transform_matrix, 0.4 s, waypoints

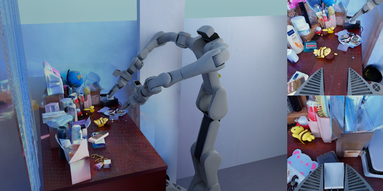R 579 -391 82, 65 -12 -75, -17 -99 1, 47. L 590 130 181, 21 -74 -64, -97 -23 -6, 54. Camera 1048 1688 853, -32 -88 -34, -94 34 0
right matrix: 0.739 -0.166 0.653 0.579 -0.119 -0.986 -0.116 -0.391 0.663 0.008 -0.748 0.082; gripper: 0.047
left matrix: 0.104 -0.972 0.209 0.590 -0.636 -0.226 -0.737 0.130 0.764 -0.056 -0.642 0.181; gripper: 0.054

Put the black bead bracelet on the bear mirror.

right matrix: 0.742 -0.165 0.649 0.577 -0.118 -0.986 -0.115 -0.389 0.659 0.009 -0.752 0.102; gripper: 0.058
left matrix: 0.104 -0.972 0.211 0.590 -0.636 -0.228 -0.737 0.130 0.765 -0.057 -0.642 0.181; gripper: 0.055
